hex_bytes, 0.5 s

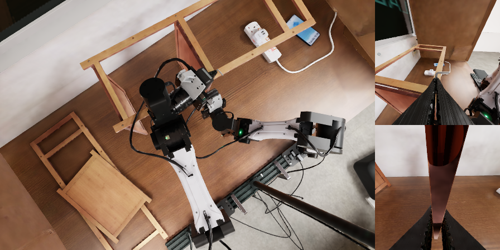R 68 833 220, -49 25 84, 86 -2 51, 10. L 74 561 199, 76 14 64, 64 -1 -77, 3. Camera 950, 1 99 11, 100 -1 0

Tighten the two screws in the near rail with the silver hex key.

800800800800800800FFF85E8087F07FB8067E7FFF
